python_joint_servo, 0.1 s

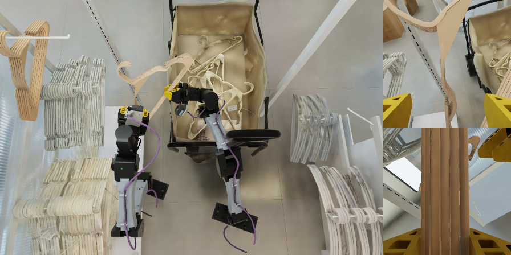R joints 36 138 119 52 -70 -108, 375 235 659, -33 93 18, -67 -36 65, 31. L joints 19 44 64 -38 -1 14, 249 318 689, 90 32 -31, 26 -94 -23, 61. Camera -2 -2 1658, 26 9 -96, 34 -94 1
right.servo_j([0.627, 2.415, 2.069, 0.911, -1.230, -1.882])
right.gripper.move(0.031)
left.servo_j([0.330, 0.761, 1.116, -0.670, -0.012, 0.239])
left.gripper.move(0.061)

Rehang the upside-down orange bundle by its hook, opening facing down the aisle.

right.servo_j([0.632, 2.427, 2.081, 0.947, -1.187, -1.884])
right.gripper.move(0.000)
left.servo_j([0.334, 0.744, 1.130, -0.681, -0.029, 0.246])
left.gripper.move(0.060)
